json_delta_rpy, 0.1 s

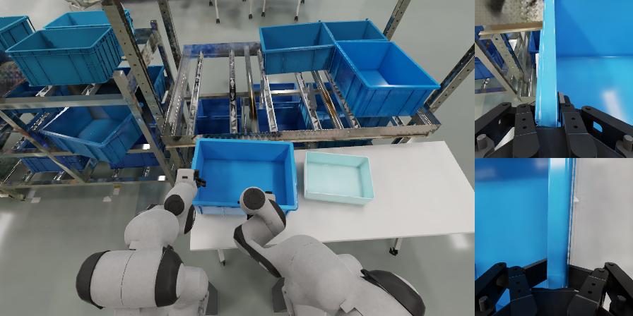R 315 -37 141, 32 0 -95, -95 7 -32, 1. L 452 208 152, 69 -5 -72, -10 -99 -2, 8. Camera -104 6 1182, 54 0 -84, -4 -100 -3

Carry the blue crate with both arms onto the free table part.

{"right": {"position": {"x": 0.6, "y": -0.1, "z": -0.2}, "grip": 0.49}, "left": {"position": {"x": -0.4, "y": -0.2, "z": -0.5}, "rotation": {"roll": -0.2, "pitch": -0.1, "yaw": -0.1}, "grip": 0.56}}
